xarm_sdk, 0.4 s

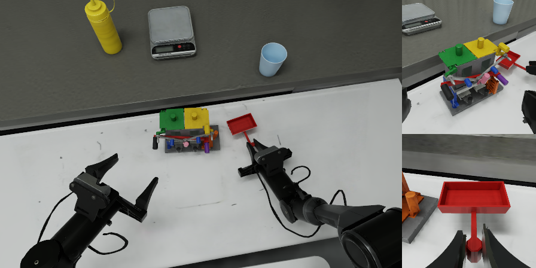R 404 -190 61, 90 22 -38, 24 -97 -1, 12. L 321 127 240, 73 -58 -36, -62 -79 0, 98. Camera 161 1 794, 38 -5 -92, -14 -99 0
right.set_servo_cartesian([404.1, -189.8, 60.6, -178.4, -67.7, 12.3])
right.set_gripper_position(105)
left.set_servo_cartesian([321.0, 127.1, 240.1, 179.5, -68.7, -37.6])
left.set_gripper_position(839)

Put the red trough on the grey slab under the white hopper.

right.set_servo_cartesian([336.7, -200.7, 82.9, -179.2, -67.2, 9.5])
right.set_gripper_position(0)
left.set_servo_cartesian([321.0, 127.0, 240.1, 179.5, -68.7, -37.7])
left.set_gripper_position(845)
